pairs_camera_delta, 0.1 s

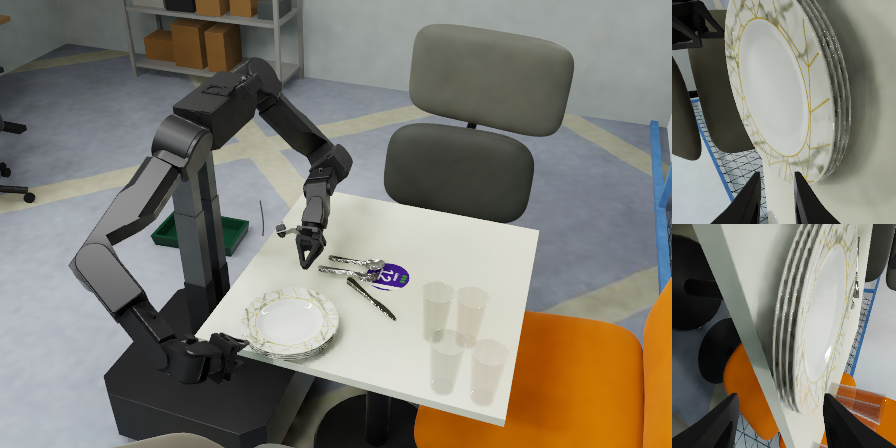R -228 310 1613, 55 0 84, 30 -93 -19, 50. L -84 108 1815, -21 91 -37, 19 41 89, 19. Camera 1221, 0 -83 -56

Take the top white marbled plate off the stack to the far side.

R: position x=+21 y=-1 z=+22 rotation rx=+0.3 ry=+0.0 rz=-0.3 grip=-1 | L: position x=+2 y=+12 z=+5 rotation rx=+0.1 ry=+0.0 rz=+0.2 grip=+1
